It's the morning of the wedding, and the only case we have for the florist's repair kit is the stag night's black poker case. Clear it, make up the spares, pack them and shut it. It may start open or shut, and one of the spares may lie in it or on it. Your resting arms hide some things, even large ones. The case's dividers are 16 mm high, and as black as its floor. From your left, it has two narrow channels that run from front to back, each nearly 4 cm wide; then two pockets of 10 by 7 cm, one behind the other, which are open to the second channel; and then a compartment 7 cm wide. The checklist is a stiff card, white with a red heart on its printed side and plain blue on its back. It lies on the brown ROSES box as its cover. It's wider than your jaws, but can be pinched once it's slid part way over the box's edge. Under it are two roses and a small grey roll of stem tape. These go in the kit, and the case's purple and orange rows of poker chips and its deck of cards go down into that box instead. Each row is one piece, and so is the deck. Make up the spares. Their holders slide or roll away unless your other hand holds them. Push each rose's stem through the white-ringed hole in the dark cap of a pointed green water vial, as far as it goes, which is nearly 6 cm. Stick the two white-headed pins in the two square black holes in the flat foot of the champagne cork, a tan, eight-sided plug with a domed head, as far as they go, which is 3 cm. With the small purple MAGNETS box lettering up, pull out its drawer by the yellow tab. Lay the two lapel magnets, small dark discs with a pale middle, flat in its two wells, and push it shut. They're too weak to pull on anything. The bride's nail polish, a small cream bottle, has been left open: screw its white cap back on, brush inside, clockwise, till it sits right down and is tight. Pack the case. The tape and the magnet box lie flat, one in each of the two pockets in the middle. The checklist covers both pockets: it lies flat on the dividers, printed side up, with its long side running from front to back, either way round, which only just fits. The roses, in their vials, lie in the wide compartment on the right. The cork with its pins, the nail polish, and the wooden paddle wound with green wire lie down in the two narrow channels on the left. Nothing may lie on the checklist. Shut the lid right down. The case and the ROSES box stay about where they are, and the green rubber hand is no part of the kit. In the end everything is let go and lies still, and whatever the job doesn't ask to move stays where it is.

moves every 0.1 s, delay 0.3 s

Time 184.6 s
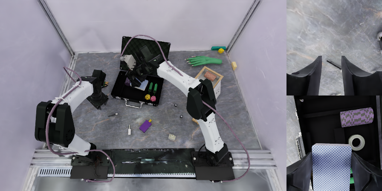C560 R477685381437574523538504592064 L427703352475595517561502579032

R537492503500501501490 L480500515500483501500
R542495500499501500490 L476500519500480501500
R534498501 L479501514499483501500
R534499502500501500490 L480502512499484501500
R535503501500500500490 L481501512499483501500
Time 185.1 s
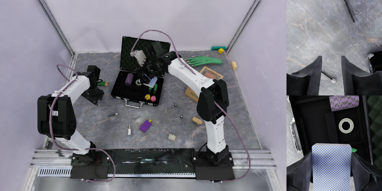C560 R491679383439574527543502590064 L419703359471595513545501589032

R543508501499501500490 L477501515499481501500
R534506502 L480501512499483501500
R536504504500501501490 L481502510499483501500
R535504503500500501490 L483502508499483501500
R541506501500501501490 L481502511499481501500
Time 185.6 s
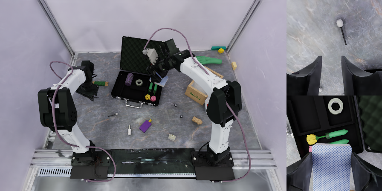C560 R506677384441575531548501588064 L411703366468594509528500596032

R531507500 L483502508499484501500
R535507502500501501490 L486502505498486501500
R535506502500500501490 L490502501498488500500
R541508502499500501490 L490502502498489500500
R533508501 L492502501498490500500
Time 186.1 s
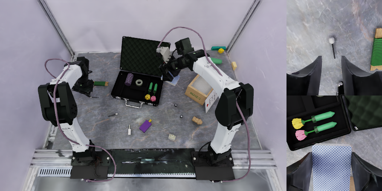C560 R521676386444575536553499585064 L405703371466594505512499599032

R535509500499500501490 L494503498497493500500
R534511498499500501490 L497503497497495500500
R539512497498500501490 L498502496498496501500
R530510498 L498502496498496501500
R534512500499500501490 L498502497498496501500
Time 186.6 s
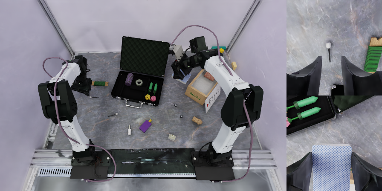C560 R536677387446575539556497583064 L403703373466594503506499600032

R534515498499500501490 L498502497498497500500
R539517498499501501490 L499502498
R531514498 L499501498
R533513500499501502490
R530513499499500502490
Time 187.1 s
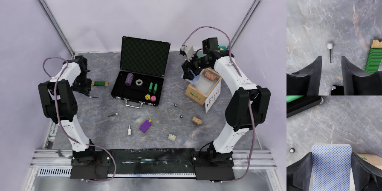C560 R551678388450576542560496580064 L403703372466594500503501600032

R530515498499500502490
R527517497498500502490
R519517497497499503490
R513516497497498503490
R510516497497498503490
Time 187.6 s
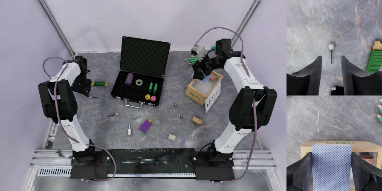C560 R565679390454575547565493576064 L403703372466594500502501600032

R510517498497498503490
R510517498497499504490
R508517498497499504490
R507518498496499504490
R506519498496498504490
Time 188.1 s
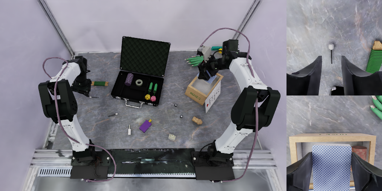C560 R571679390455575548566491575064 L403703372466594500502501600032

R506519499496498504490
R504519499496498504490
R501519499496498504490
R498519499495498504490
R498519499495498504490
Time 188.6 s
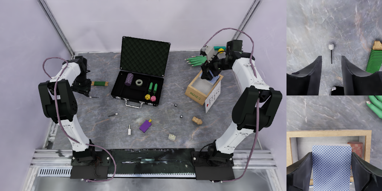C560 R575679390456575549566491574064 L403703372466594500502501600032

R498519499495498504490
R498519499495498504490
R498518499496498504490
R499513499497499503490
R499506499
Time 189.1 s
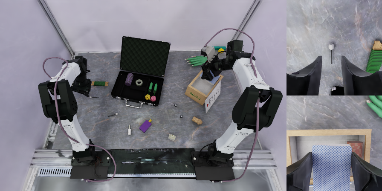C560 R574681390454575548566492575064 L403703372466594500502501600032

R499502499
R499501499
hold
hold
hold
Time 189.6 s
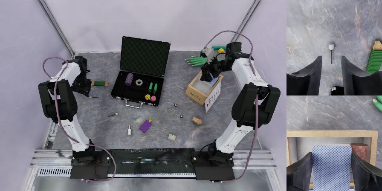C560 R574684390452575545565496576064 L403703372466594500502501600032

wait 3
R497502500 L500508500
R493503500 L501515499
R493512501 L501526498
R496515502 L502534496
R497513504 L502532495
R497512505 L502527497
R498511507 L501521497
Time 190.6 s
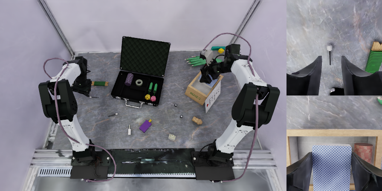C560 R574688388451576544565498576064 L403706372466594501502500600032

R498512506 L502519496
R497512505 L502518494
R497511505 L502518493497499500500
R497508505 L502517493497499500500
R497508505 L502516492497499500500
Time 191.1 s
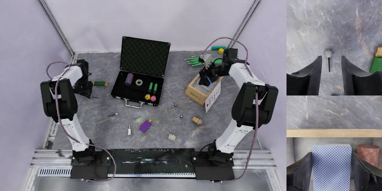C560 R574693388452575545565497576064 L403710373466594502502498600032

R497509504 L502515492496499500500
R497510503 L502514492496500500500
R497509503 L502513492496499500500
R497505503 L502513492497499500500
R497502504 L502511493497499500500
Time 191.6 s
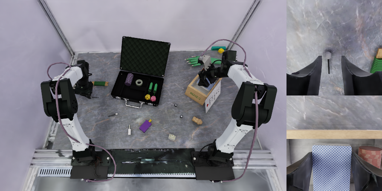C560 R574696389452575545565496576064 L403712373466594502502498600032

R497501503 L501508495
R497501503 L500503499
R497501502
R497502502
R498501502
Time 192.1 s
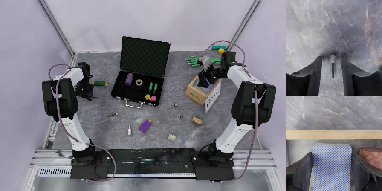C560 R574697389452575546565496576064 L403714371466594499501501600032

hold
hold
R502500500
hold
hold
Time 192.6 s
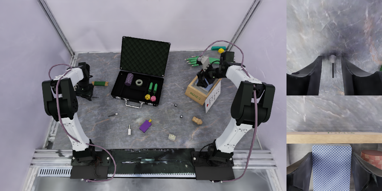C560 R573698389452575545565496576064 L403714371466594499501501600032

hold
hold
R500499500500499500514 L499500500500500500469
R500499500500499500507 L499499500500500500469
R500494500500499500506 L500499499500500500480
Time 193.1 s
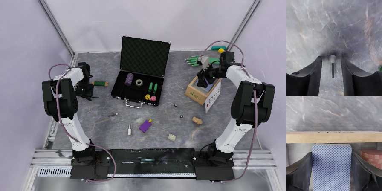C560 R573698389452575546566496575064 L403714371466594499501501600032

R500489500 L500499499499500500492
R500474500 L500499498499500500492
R500459501 L500499498499500500492
R500461501 L500499499
R500462497 L501493499
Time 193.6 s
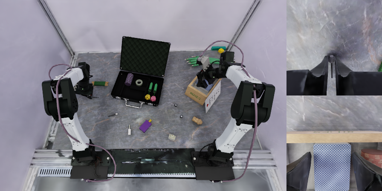C560 R573697389452575545566497575070 L403714371466594500501501600010

R499466492 L500487499
R499470492 L505480496500505500492
R499474495 L509472491500509500492
R499481494 L517472485501517500492
R499485494 L525474479502524500492
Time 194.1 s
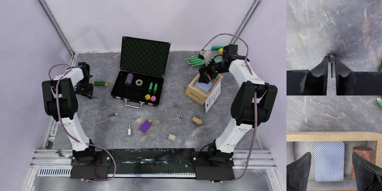C560 R573687391452576545566497575070 L403714371466594499501501600010

R500484496 L530480474502529500492
R500484497 L531486476502531500492
R500484499503500499500 L530489481503532499492
R500487500503500499500 L530490483504532499492
R500494501 L531490484505533498492
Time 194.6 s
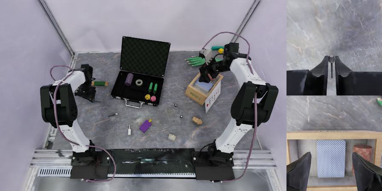C560 R573686389452576543566499575070 L411710360466594503523505597010

L532490484505533497492
R500504500 L534490484505533496492
R500504500 L535491484505533496492
R500504500 L535492482504533496492
R500504500 L535493482504533496492
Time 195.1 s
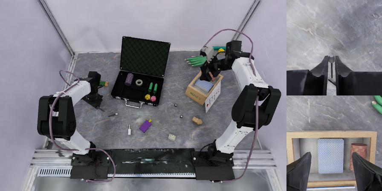C560 R573681389452575546566496575070 L420709350469594514555506583010

R500504500 L535493481503533496492
R500504500 L536494481503532496492
R500504500 L536494480503532496492
R500504500 L536495480503532495492
R500504500 L536495479502532495492
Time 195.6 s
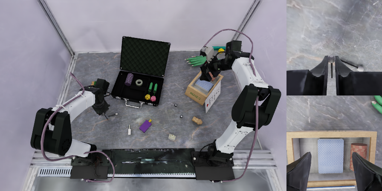C560 R573681389453575546566495575070 L431708341477594524581506558010

R500503500 L536495479502532495492
R500503500 L536496478502532495492
R499503500 L536496476502532495492
R500503500 L536496476502531495492
R500503500 L536496477501530495492
